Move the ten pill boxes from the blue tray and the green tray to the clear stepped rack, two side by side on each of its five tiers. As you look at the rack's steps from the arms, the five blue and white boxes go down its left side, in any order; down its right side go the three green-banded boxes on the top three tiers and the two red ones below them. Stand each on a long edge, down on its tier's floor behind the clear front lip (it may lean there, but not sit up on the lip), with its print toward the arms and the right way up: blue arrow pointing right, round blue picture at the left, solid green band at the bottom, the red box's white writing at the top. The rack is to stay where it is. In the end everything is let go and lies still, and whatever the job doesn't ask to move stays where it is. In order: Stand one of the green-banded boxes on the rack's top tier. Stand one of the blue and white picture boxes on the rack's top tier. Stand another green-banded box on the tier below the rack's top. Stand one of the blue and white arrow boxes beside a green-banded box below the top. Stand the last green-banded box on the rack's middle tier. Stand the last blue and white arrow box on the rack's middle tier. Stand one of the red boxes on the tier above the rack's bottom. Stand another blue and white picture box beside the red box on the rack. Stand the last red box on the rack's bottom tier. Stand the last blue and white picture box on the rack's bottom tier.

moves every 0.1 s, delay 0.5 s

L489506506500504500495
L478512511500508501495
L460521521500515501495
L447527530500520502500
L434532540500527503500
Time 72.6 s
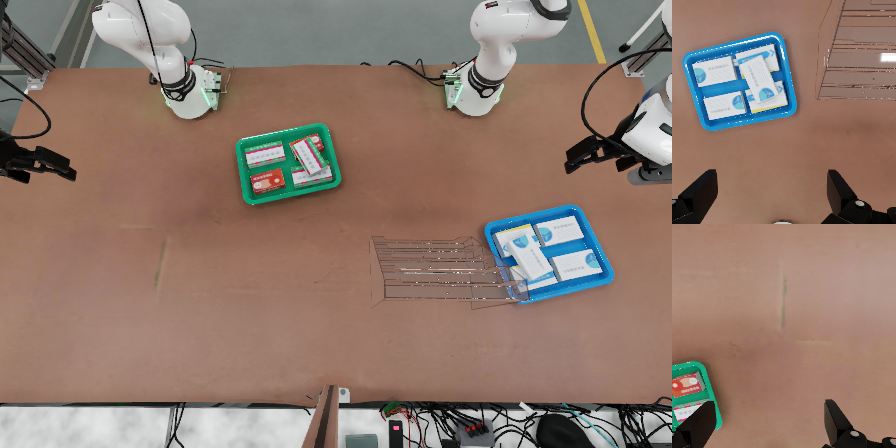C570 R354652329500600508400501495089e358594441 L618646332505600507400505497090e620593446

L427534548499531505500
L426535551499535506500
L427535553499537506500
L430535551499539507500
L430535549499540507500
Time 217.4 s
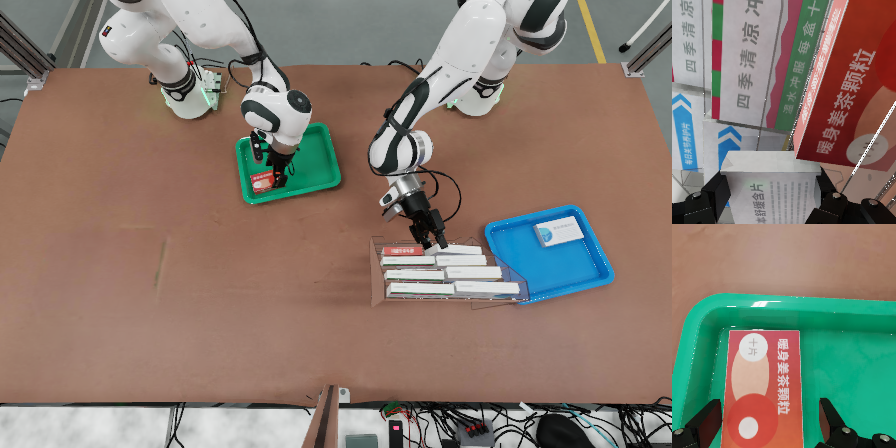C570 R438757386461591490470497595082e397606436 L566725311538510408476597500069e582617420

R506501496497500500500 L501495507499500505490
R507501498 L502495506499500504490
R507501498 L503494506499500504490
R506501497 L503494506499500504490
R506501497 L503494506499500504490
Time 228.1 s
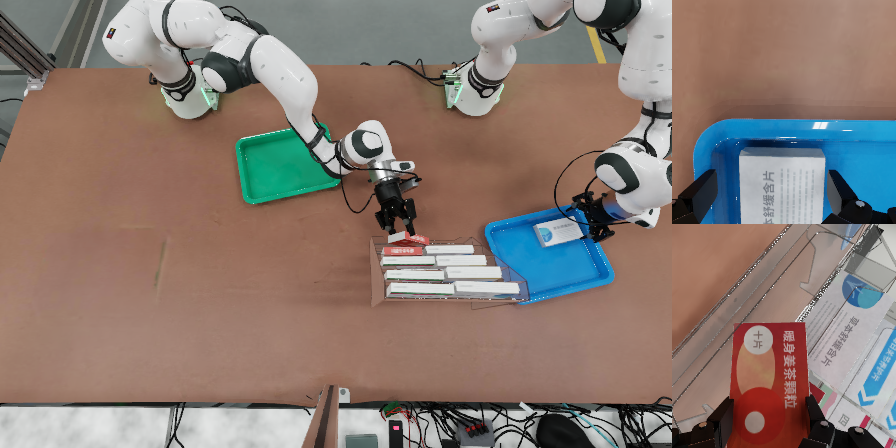C570 R546738325532523408560420502060e432667427 L685756344500600502525502403090e637611415

R501501498 L505512495
R501499498 L505511495
R501498499 L504509495498502500500
R500498499 L504507496498502500500
R500498499 L504506496498502500500
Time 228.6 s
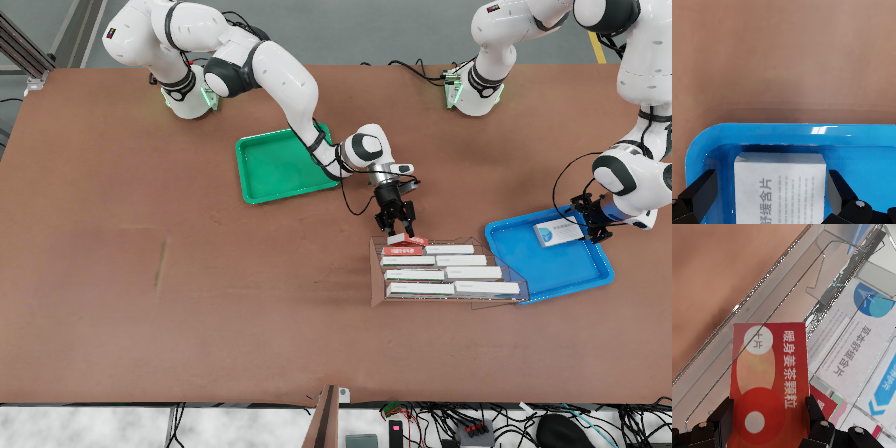C570 R546742325533523408561421502060e432671427 L685758344500600502525502403090e638612413

R500498499 L504505496498502500500
R500498499 L504505496498502500500
R500498499 L504505496498502500500
R500498499 L504505496498502500500
L504505496498502500500
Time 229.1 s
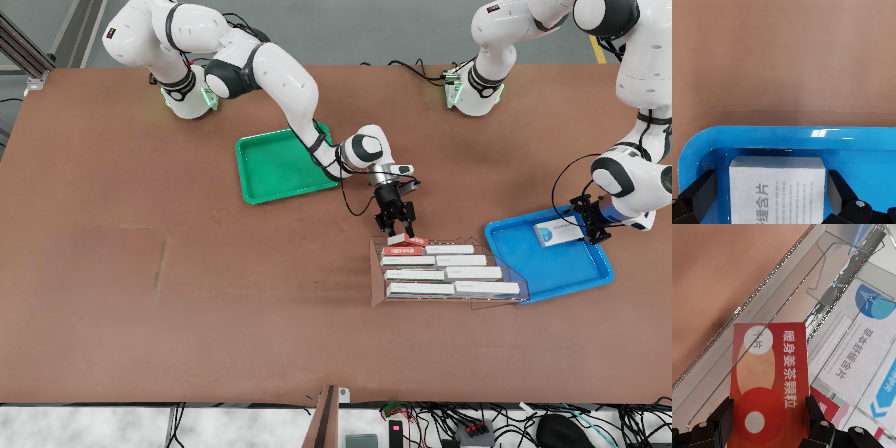C570 R546742325533522408561420502060e432672427 L686760343500600502525502403090e638613412

L503505497
L502504498
R502499501 L501502499
R502499502
R502499502
R501499501
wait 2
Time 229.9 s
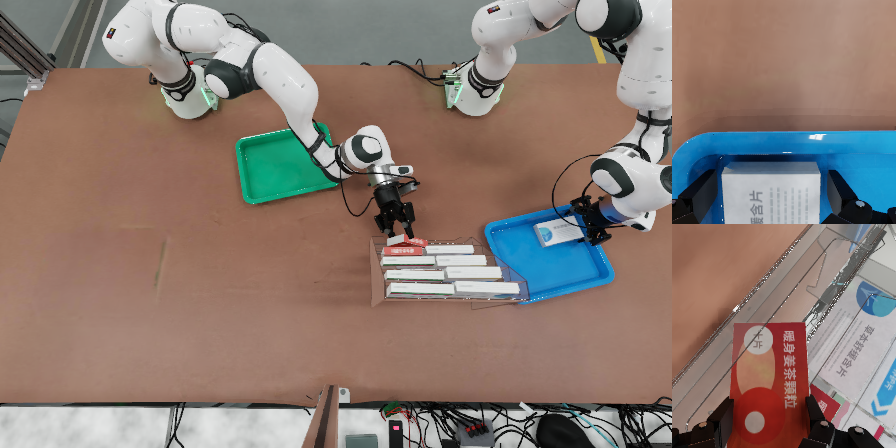C570 R546742324532522408560420502060e432672427 L687761343500600501523501403090e640614412

R501499501499500499515 L500500500499500500460
R501499501499500499516 L500500500499500500460
R501499501499500500516 L499500501500500500460
R501499500499500500509 L499500501500500501460
L498501502500500501460
L498502503501500501460
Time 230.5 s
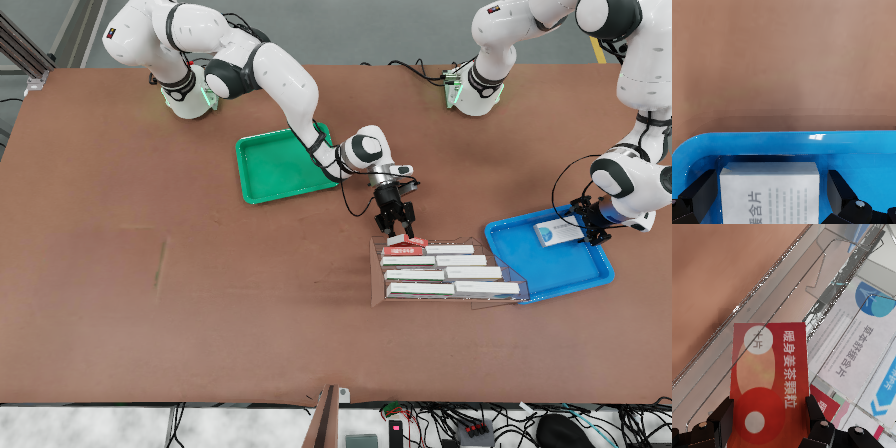C570 R546742324533522408560420502060e432672427 L687761342500600501523501403090e640614412

L498502504501500501460
L498502504501500500460
L498502504
L498502504
L498502504
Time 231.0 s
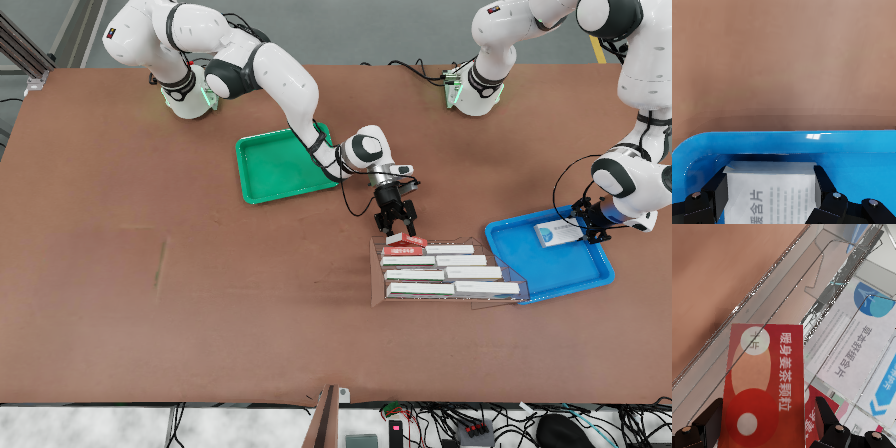C570 R547742325533521408560420502076e432673427 L687760342500600499523499403069e640614412

L498502504
L498502504
L498502504
R499499505 L498498504
R497498508 L497494504
R495497514 L493483504
R491496519 L489472504
R486493526 L477460505498508500490
R481489532 L466448505495517499490
R467480540503502501500 L450443508492531495490
R454474546504502501500 L439442512490540491490
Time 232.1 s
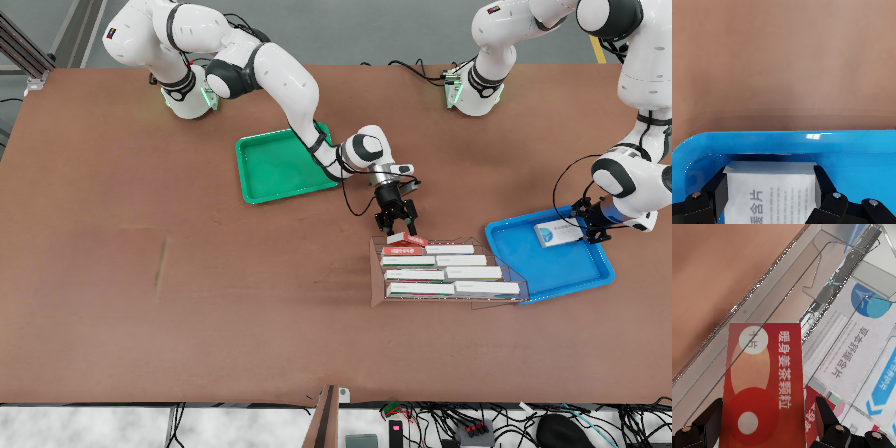C570 R547742325533520408559420504076e432672428 L687760342500600499523499403069e640614413

R433467548507504502500 L433448514490545485490
R416462548510506503500 L430455516492547481490
R402459545510506504500 L435463515494545479490
R394459543509505504500 L442469512496541479490
R395463539505502502500 L448474510498539478490
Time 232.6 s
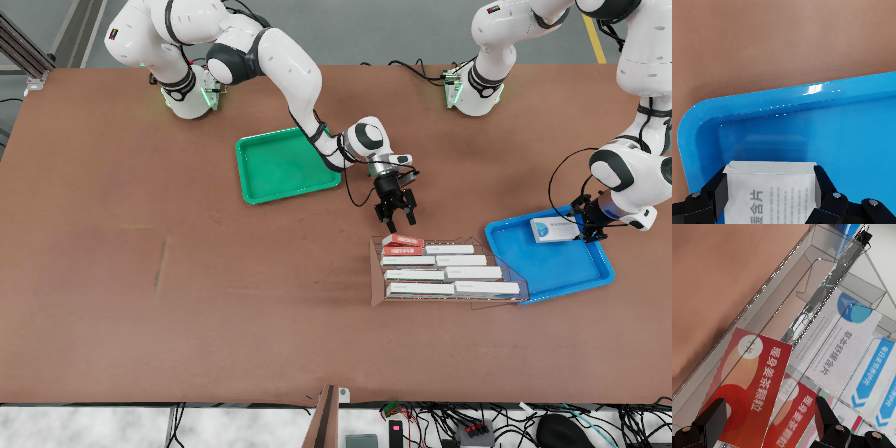C570 R546739334534518408558419506076e433663433 L678751340501600495505495400069e636608419

R399468537502499501500 L452476507499539477490
R409475534500497501500e442430516 L452477505499541476490
R418480531500497501500e444442512 L451477504500542474490
R430483528500498500500 L452477504499544474490
R440485525 L452476503497545474490
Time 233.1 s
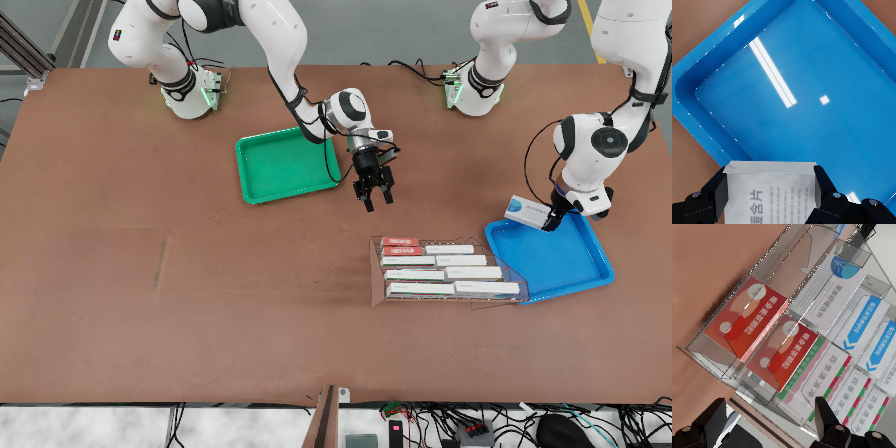C570 R525725345529522407559420499076e426633442 L654741342518597484446496416069e627598433

R451487523 L453476501494546475490
R459489521 L454477501491546475490
R466491518 L455477500488545476490
R471493516 L454477499485545478490
R476495514 L452477497480544478490
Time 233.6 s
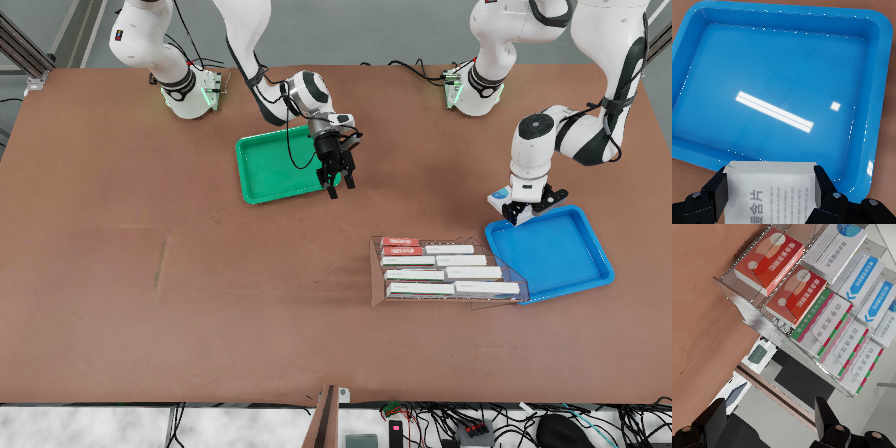C570 R499716351532519407559420503076e411613447 L634738343533590470411520459069e622596438

R479496513 L450477495477544478490
R483497512 L446477495472541477490
R485498511 L441477495470540477490
R487498511 L436480494467536475490
R487499511 L432485494467533473490
